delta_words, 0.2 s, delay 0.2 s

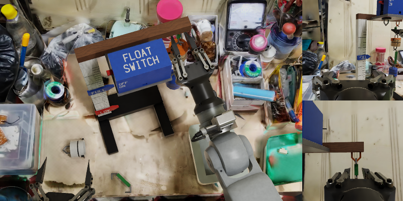R 61 818 478, -37 -21 91, 93 0 38, 29. L -191 922 207, 7 14 99, 100 -1 -7, 97. Camera 1148, 0 93 36, 100 0 0

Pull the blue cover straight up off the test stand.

R right 11 down 5 near 32 tipnear 1 ccw 2 tipright 1 open 6 L right 12 up 42 away 17 tipnear 2 cw 9 tipleft 2 close 21
